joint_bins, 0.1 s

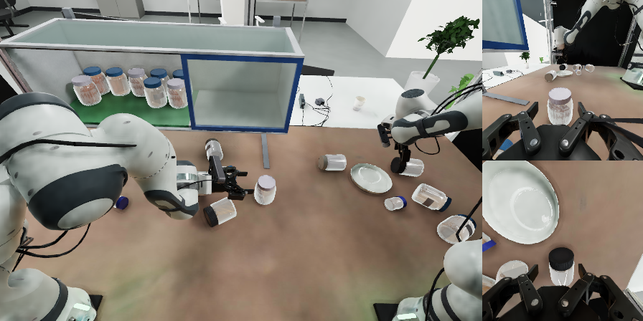R joints -25 32 16 -105 -41 134 -63, 639 -720 105, 3 -37 -93, 98 -15 9, 88. L joints -79 36 36 -127 -148 115 151, 435 -14 124, 26 -93 -25, -96 -27 0, 88. Camera -144 34 822, 71 -1 -71, 2 -100 3

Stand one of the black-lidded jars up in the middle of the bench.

128 128 128 128 128 128 128 255 128 128 128 128 128 128 128 255
